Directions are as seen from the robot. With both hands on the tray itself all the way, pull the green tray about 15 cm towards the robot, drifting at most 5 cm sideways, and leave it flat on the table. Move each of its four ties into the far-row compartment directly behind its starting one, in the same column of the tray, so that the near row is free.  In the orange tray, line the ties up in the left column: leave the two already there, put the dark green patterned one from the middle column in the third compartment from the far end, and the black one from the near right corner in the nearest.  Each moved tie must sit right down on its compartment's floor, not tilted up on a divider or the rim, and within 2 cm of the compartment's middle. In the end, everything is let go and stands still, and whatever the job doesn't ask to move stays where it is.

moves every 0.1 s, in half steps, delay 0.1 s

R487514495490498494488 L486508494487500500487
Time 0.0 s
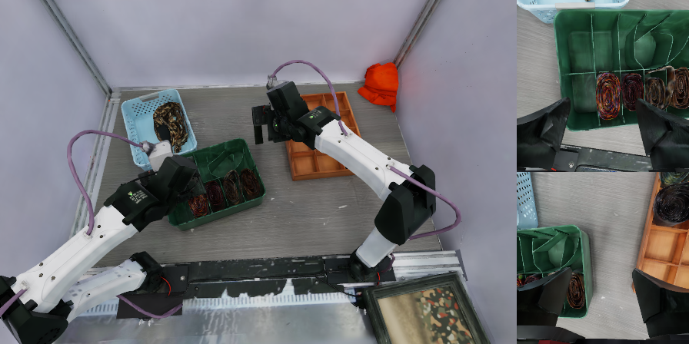C563 R508670374470572562595516528088 L446677332488570571594486531088

R473528491482496487488 L470514488473498500487
R458542487471492477475 L455522482460496500475
R445548478464490473484 L454520478453500499484
R448548472461490470473 L461520475451504495473
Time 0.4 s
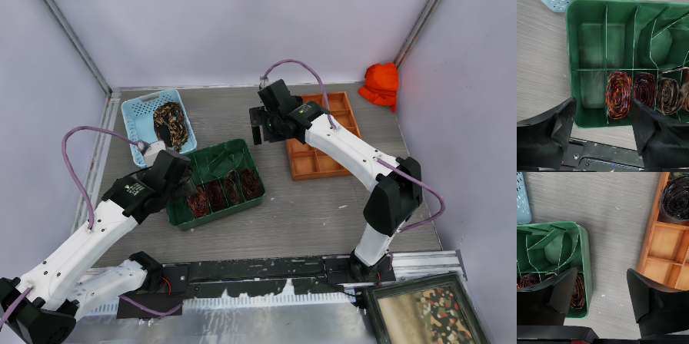C563 R504675375474579555595511529067 L440680331484578560592490537067

R461548466458490469484 L466522472448506494484
R482534469468494476488 L481514476462510495488
R493532468472496480490 L488514479469510495490
R497528466476498483490 L491510482478510495490
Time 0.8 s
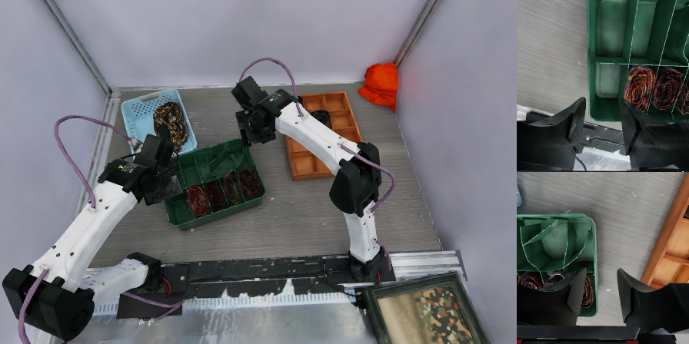C563 R496683373482590540594504533044 L434684328485590540591498541045

R488522475479498486493 L487510487480506496493
R486516480487498491500 L490504494486506498500
R492518479490500494500 L494504496493506499500
R497516481494502496500 L496504500497506499500
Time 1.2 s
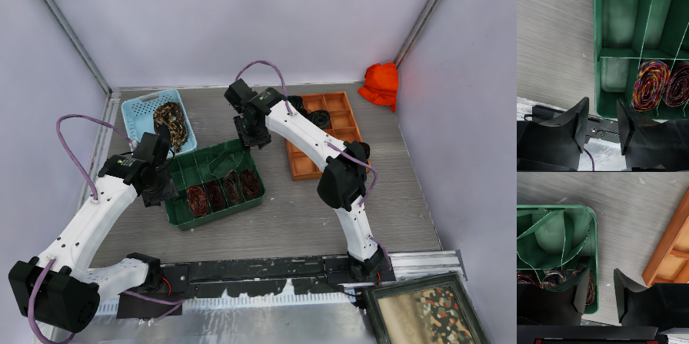C563 R494687371487594532594501534036 L432687326486594531592500539036

R496514487 L496508500
R494520487 L493512499
R492522488 L493518499
R487520491 L493518499
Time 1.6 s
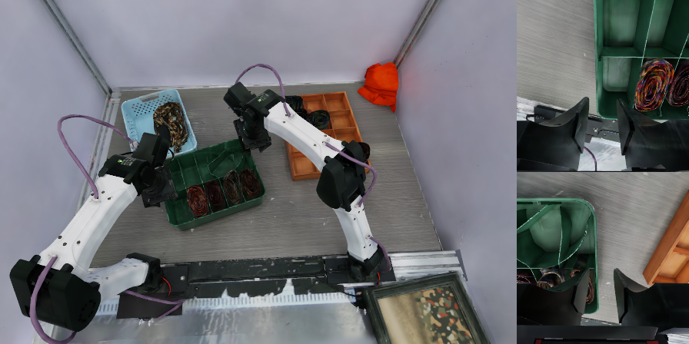C563 R495690370489595529594500534036 L431688325487595529592501538036

R488516495 L495512503
R487506497 L498504505505502497500
R490502498 L499500507505502497500
R492498497 L498498505505502497500
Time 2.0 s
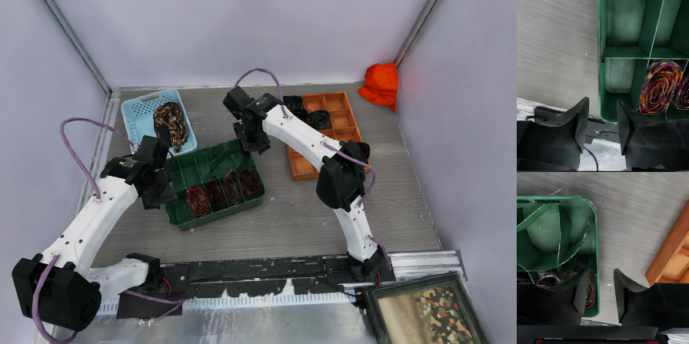C563 R494692369489595529594500534036 L431690325487595528592502538036

R492500497 L499498503
R493500495
R494500496
R496498496
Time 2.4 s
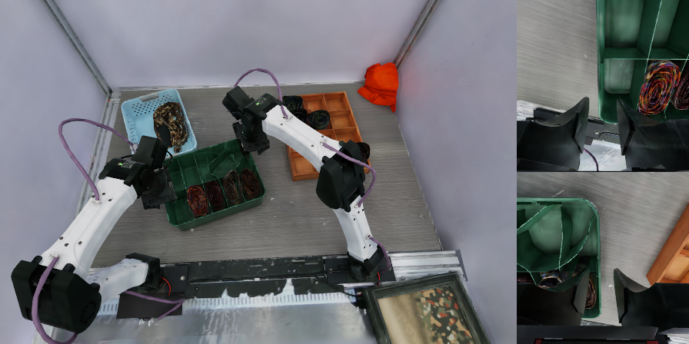C563 R494692369489595529594501534036 L431690325488595530593500538036

hold
hold
R503496501
R501496502
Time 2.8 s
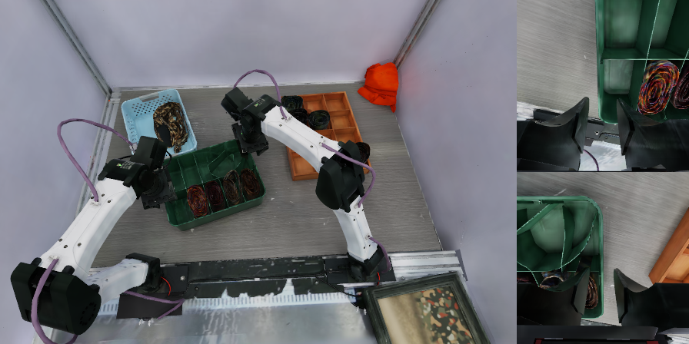C563 R493692369489595529594501533036 L431690325488594531593500537036

R504496503
R504496503
R501498502
R501498502
R503498501
R501498502
R503498501
R501498502
R501498502
R501496502
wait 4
R502510499 L497518499
R501524497 L496534496
R501524497 L496532497
R499524498 L499528503
R495516503 L501520511506500499500
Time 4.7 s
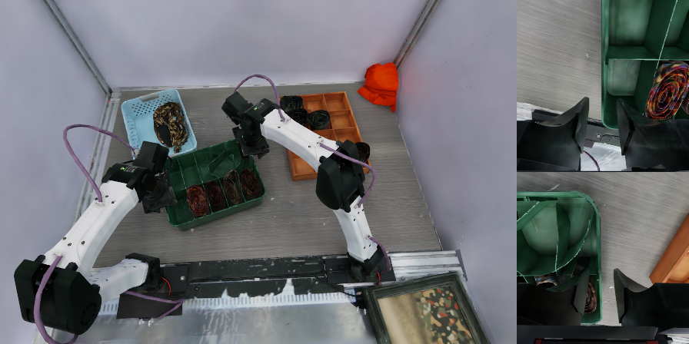C563 R494696368490596528594500533036 L430695323487595528592501538036

R495516503 L501522511508500498500
R496512502 L500518509
R495506503 L501514511506500499500
R495504503 L502510513506500499500
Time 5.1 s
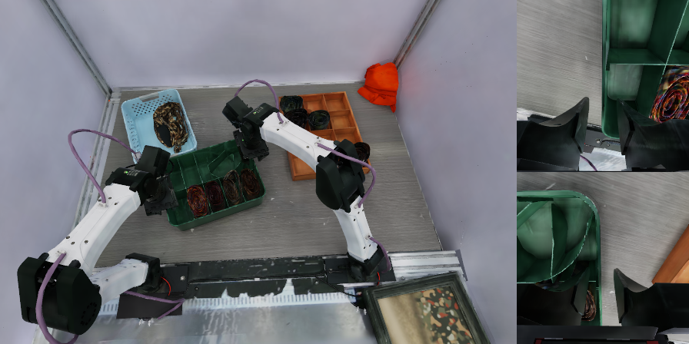C563 R494700368490595528594500533036 L430699323487595528592501538036

R496506502 L503514510
R497506499 L501516506
R498504501 L501516506
L502510508
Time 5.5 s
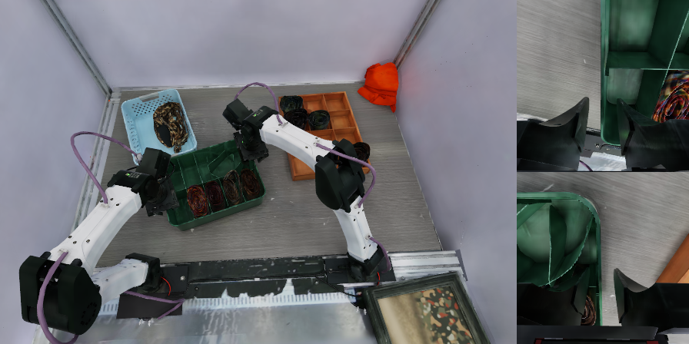C563 R494703368490595528594500533036 L430701324487595529592500538036

R496494502 L502504508
R496492502 L502500508
R497492499 L501500506
R499492498503500501464 L500502504503500501464
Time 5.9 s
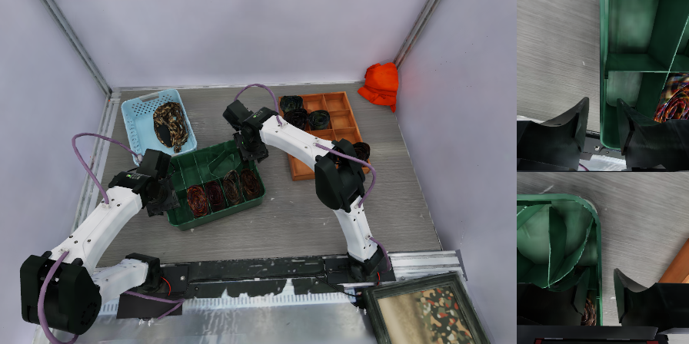C563 R494703368490595529594500533036 L430702324488594530592500538036

R499492498503500501464 L502502504501500502464
R499492498501500502476 L501502502500500500475
R504492500
R504492500 L495502498
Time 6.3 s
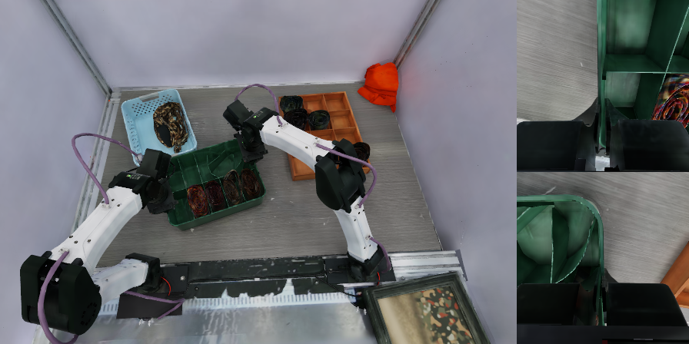C563 R493703368488595529595502532004 L430702325489594531592498539004

R504492500
R502492499
R503492501
R503494501
R503494501
R503494501
R503494501
R503494501
R503494501
R503494501
R502494499
R503496501
L497500499
L495500498
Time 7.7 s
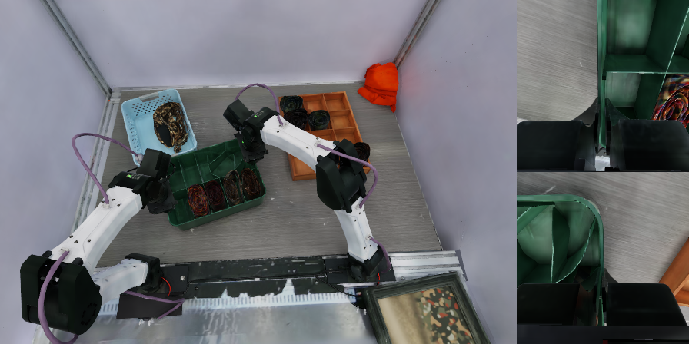C563 R493703368489595529595502532004 L431702325489594531592498538004

L495500498
R501498497 L496498497
R504498494500502500497 L496498497500502500497
R507494483497506499497 L496494493497504499497
R511494472495508498497 L496490488495508498497
R518496451489514496497 L495484480490514498496
R521498434487520495497 L493480472487518500496
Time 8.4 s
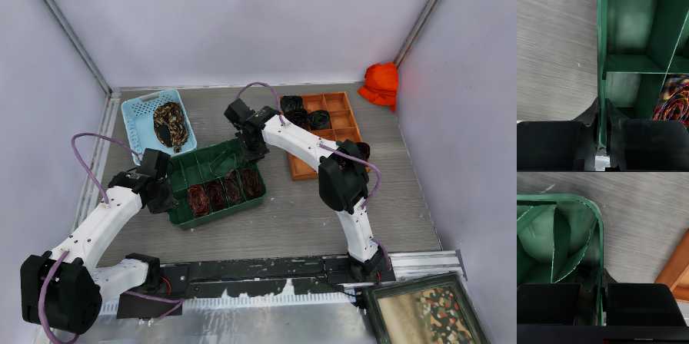C563 R495701367489595530595501532003 L431702325491595531593496537004

R525500412485526496497 L494476465487522500496
R530502398485530496497 L495476458487526502496
R523506411486526498497 L494480461490522503496
R519508408489526501497 L494482461493522504496
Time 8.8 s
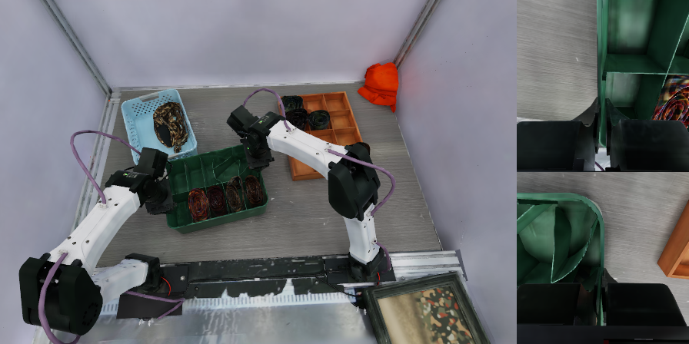C563 R500698356494596527598500522003 L432700321497596527596496526004

R518512406491528500497 L496486460496522504496
R521516407492528502497 L496488460498522505496
R520514405494530501497 L499490458500522504496
R523518402493530499497 L501494457500522504496
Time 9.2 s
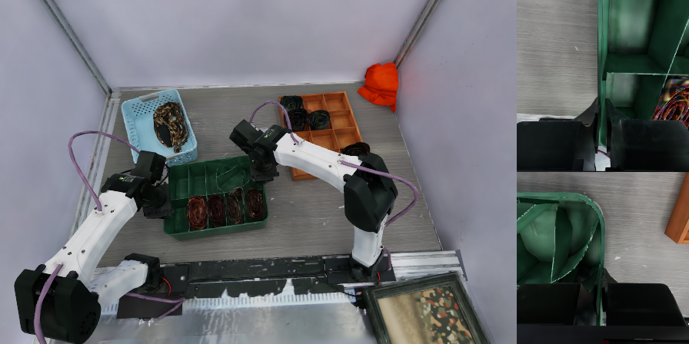C563 R502697346495596527599501513003 L432699318499597526598496517005

R522522404490530498497 L500498460498522505496
R522522400490530498497 L502498459497522504496
R519522403490530498497 L503498461497522504496
R517522413490528498497 L503498465497520504496
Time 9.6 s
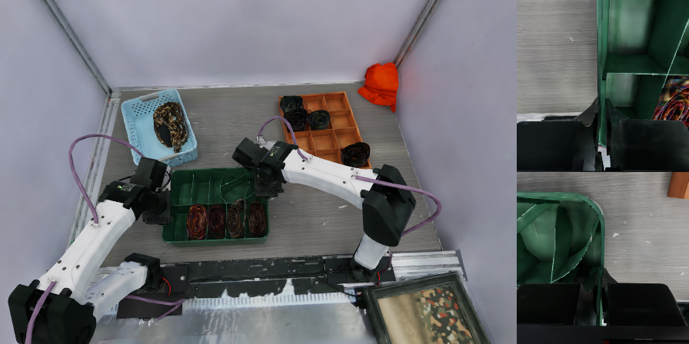C563 R506697334497596529600502503003 L432699313501596526600497507005

R515520421490526498497 L504500467499518503496
R512522429490524498497 L502500472499514503496
R512522434489522496497 L503500474499514503496
R506522450487520497497 L501500479499510503496
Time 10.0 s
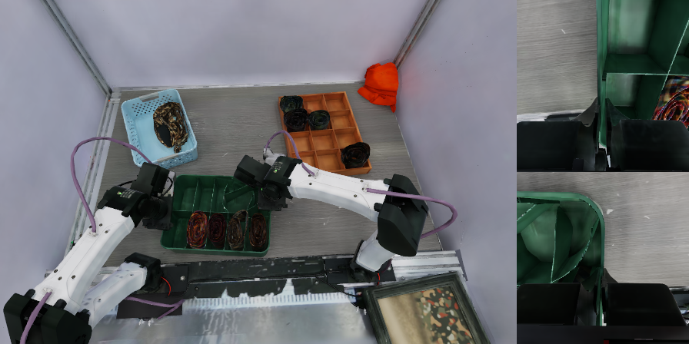C563 R508696324499595530600502495003 L434698310504596526600497499005

R506522457490518498497 L500500482499508503496
R505526460490516498497 L498502483501508502496
R503526461490516498497 L496502484502506504496
R501528466494512496498 L496506484505504502496
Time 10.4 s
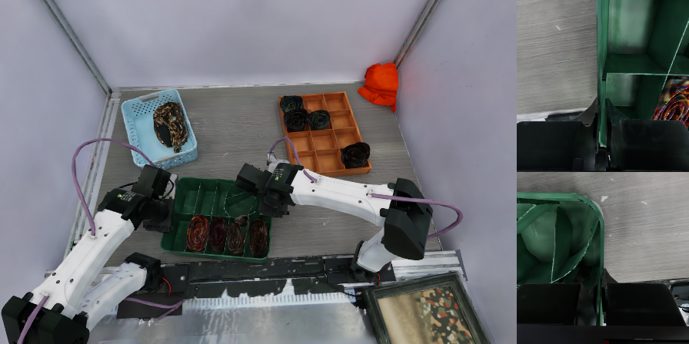C563 R509696320501596530600502491003 L434699308505597526600496495005

R501530470498512496498 L496510487508504503496
R501530475498510496498 L495510489508502503496
R501532479500510496498 L496512491511502504496
R501530484503510496498 L496512496513502503496
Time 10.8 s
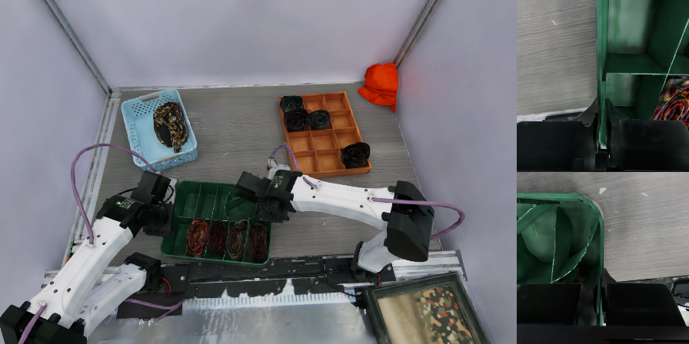C563 R510697317501595532600502490003 L434700306506596528600495494005

R500532487501510497498 L496510500515502504496
R498528487499510498498 L494504501511502504496
R497524490497510499498 L493498504509502505496
R500524491495510498498 L495496507507502505496
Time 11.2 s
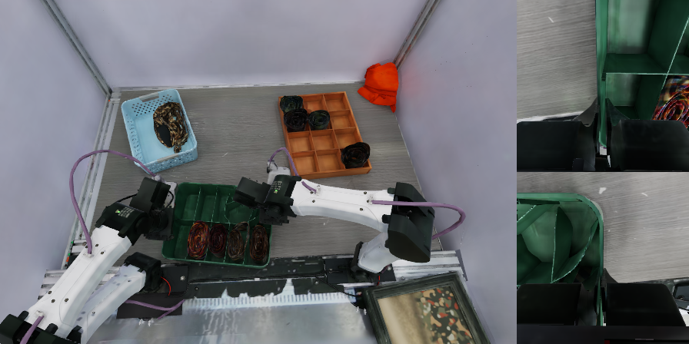C563 R510698317502594535600502490003 L434702305507595531600495495005

R501526488494510496498 L494496505507504505496
R501526488494510496498 L494496505507504505496
R501524488494510496498 L494496505506502504496
R500522491494508496498 L496498504504502504496
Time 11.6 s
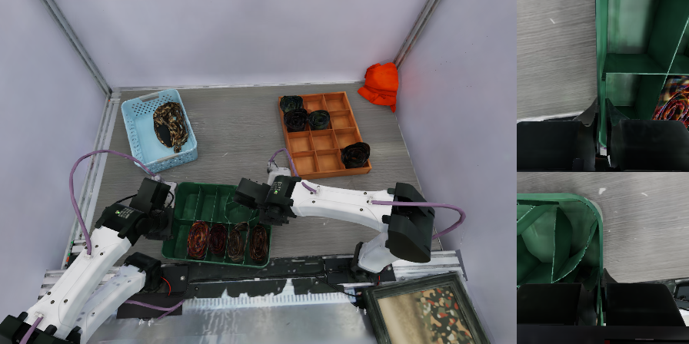C563 R510698317502594535599502489003 L434702305506595532600496494005

R500520491494506496498 L496498504
R501518493494506496498 L497498504
R504514494495504498498 L500498504
R504508496 L502498504
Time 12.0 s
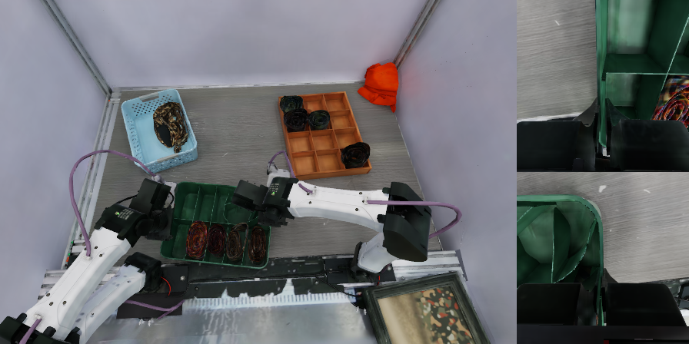C563 R509700316503594534599502487003 L433702305504594533600498493004

R504504496 L504498503
R505502497 L504498503
R505500497 L504498503
R505500497 L505498502
R504500498 L505498502
R504500498 L504498503
R504500498 L504498503
R503500496 L504498503
R503500496 L505498502
R503500496 L505498502
R504500498 L505498502
R504500498 L504498503
L504498503
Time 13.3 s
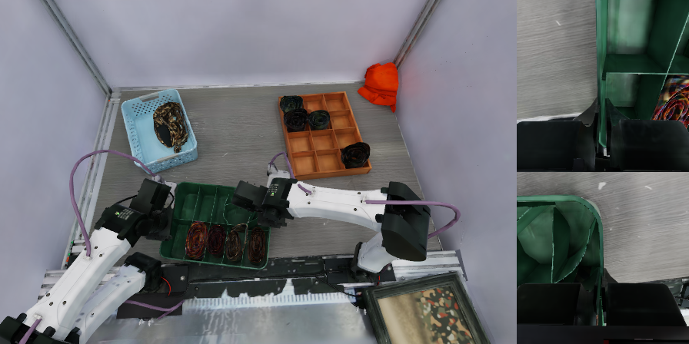C563 R509701316503594533599502486003 L433702305504594533600499493004

L504498503
L505498502
L504498503
R502498499499500498532 L504498504501500497531
R502498499499500498532 L503498505501500497531
R499498503502500499528 L504498503501500497528
R487498511506500504500 L502500495
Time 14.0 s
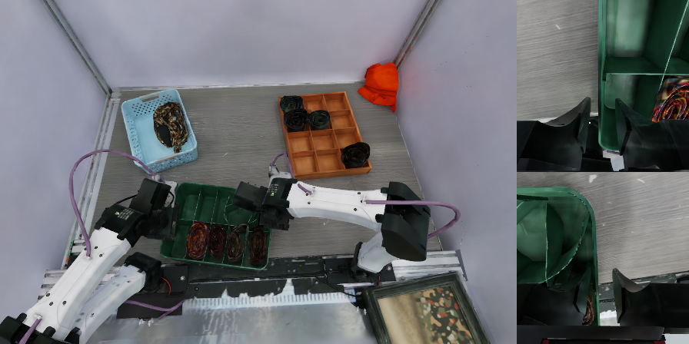C563 R512701314507595530599497486034 L434701306505594535600498492034

R482498513508500507500 L501500493
R482498513508500507500 L500502491
R483498515508500507500 L500500491
R487476513507500505500 L500484491
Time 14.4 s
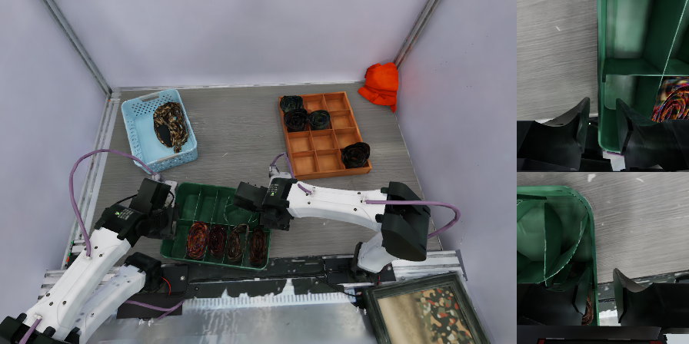C563 R511701314506595530599498486034 L434701306505594535600498492034

R492454511 L500468491
R493424504 L501440497
R493400495 L499424498
R486416467488500499508 L495434513494500501512
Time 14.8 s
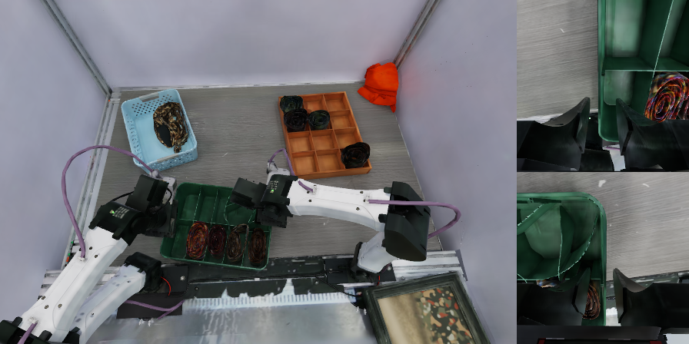C563 R507694316502595532599502486034 L434693308505593538600497493034

R479440439474500497508 L490452525490500503512
R487472437473500495506 L488482517488502504509
R485500429468502494510 L492496515489504501510
R485510429468502494509 L496500511493506499509
